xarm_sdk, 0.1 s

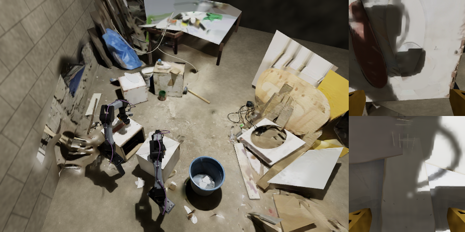R 297 15 338, -5 -1 -100, 88 -48 -4, 70. L 293 465 430, -13 0 -99, -5 -100 1, 78. Camera -231 -598 1770, 51 41 -76, 63 -77 0
right.set_servo_cartesian([297.0, 14.7, 338.3, -177.8, 1.8, 61.3])
right.set_gripper_position(638)
left.set_servo_cartesian([292.7, 465.1, 429.7, 179.5, 7.6, -2.9])
left.set_gripper_position(712)

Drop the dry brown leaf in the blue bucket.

right.set_servo_cartesian([293.4, -52.3, 368.4, -175.6, -2.6, 61.4])
right.set_gripper_position(643)
left.set_servo_cartesian([292.7, 465.1, 429.7, 179.4, 7.6, -3.0])
left.set_gripper_position(718)
